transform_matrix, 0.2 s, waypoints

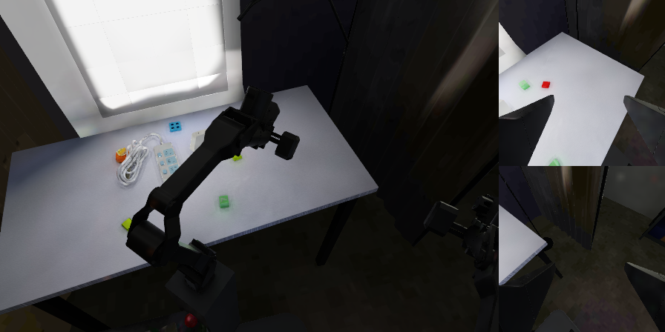R 352 -252 274, 76 -2 -65, -1 -100 1, 86. L 356 248 273, 76 0 -65, 0 -100 0, 86. Camera -167 -27 864, 52 35 -78, 55 -83 0
right matrix: 0.651 -0.012 0.759 0.352 -0.001 -1.000 -0.015 -0.252 0.759 0.009 -0.650 0.274; gripper: 0.086
left matrix: 0.648 0.004 0.762 0.356 0.004 -1.000 0.002 0.248 0.762 0.002 -0.648 0.273; gripper: 0.086

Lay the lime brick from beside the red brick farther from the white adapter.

left matrix: 0.655 0.016 0.756 0.358 0.017 -1.000 0.006 0.250 0.756 0.009 -0.655 0.271
